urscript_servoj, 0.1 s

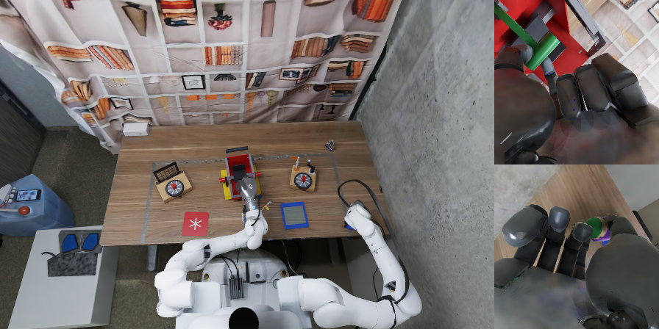R joints -92 -69 23 -111 -63 18 56, 361 -571 63, -28 -68 -68, -95 11 28, 25, tips -47 -142 238, -48 -181 239, -11 -127 173, 11 -126 167, 23 -134 140. L joints 20 5 87 -74 124 79 -65, 567 -8 115, 48 44 -76, 75 24 61, 15, tips -68 152 218, -68 176 219, -32 149 128, -13 151 125, 2 165 111. Camera -94 9 1419, 51 -2 -86, -4 -100 0
servoj([-1.5995, -1.1963, 0.4063, -1.9351, -1.0949, 0.3138, 0.9747]) # right
rq_move(188) # right
set_thumb([-0.047, -0.142, 0.238]) # right
set_index([-0.048, -0.181, 0.239]) # right
set_middle([-0.011, -0.127, 0.173]) # right
set_ring([0.011, -0.126, 0.167]) # right
set_little([0.023, -0.134, 0.140]) # right
servoj([0.3426, 0.0924, 1.5221, -1.2890, 2.1653, 1.3731, -1.1288]) # left
rq_move(216) # left
set_thumb([-0.068, 0.152, 0.218]) # left
set_index([-0.068, 0.176, 0.219]) # left
set_middle([-0.032, 0.149, 0.128]) # left
set_ring([-0.013, 0.151, 0.125]) # left
set_little([0.002, 0.165, 0.111]) # left

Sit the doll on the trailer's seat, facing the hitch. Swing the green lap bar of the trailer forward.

servoj([-1.5968, -1.1987, 0.4009, -1.9308, -1.0897, 0.3169, 0.9749]) # right
rq_move(255) # right
servoj([0.4535, 0.0488, 1.4462, -1.2183, 2.1929, 1.3857, -0.9394]) # left
rq_move(228) # left
set_middle([-0.032, 0.148, 0.128]) # left
set_little([0.002, 0.166, 0.111]) # left
